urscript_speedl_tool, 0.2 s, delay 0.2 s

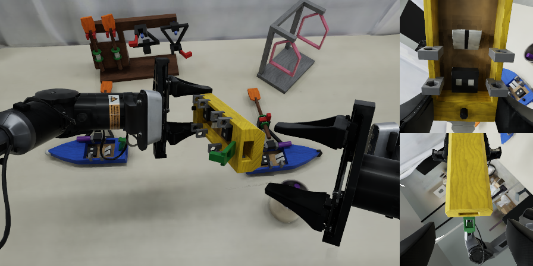R 102 338 169, -89 25 39, -5 79 -61, 74. L 10 446 319, 95 22 21, -5 79 -61, 58. Camera 713, 1 85 52, 100 -2 0

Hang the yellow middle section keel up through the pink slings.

speedl(in_tool([-0.007, -0.007, 0.024, 0.06, -0.01, -0.03]), a=5) # right
rq_move(66) # right
speedl(in_tool([0.002, -0.003, 0.002, 0.00, 0.00, 0.00]), a=5) # left
rq_move(139) # left
